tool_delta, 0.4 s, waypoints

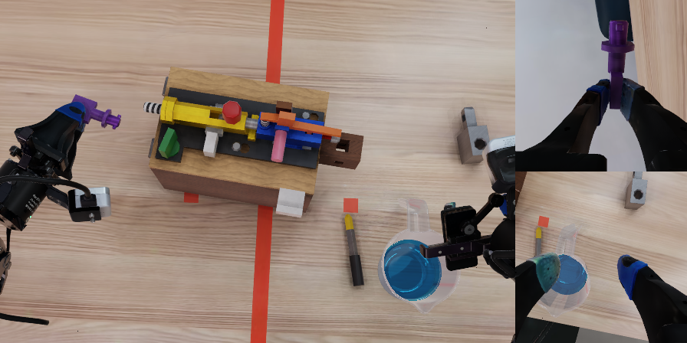R 232 638 120, -4 87 49, 99 -4 16, 49. L -211 683 246, 44 20 87, -19 97 -13, 8. Camera 819, 0 97 24, 100 0 0

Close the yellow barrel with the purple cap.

R500500500500500500501 L506484513521486487492
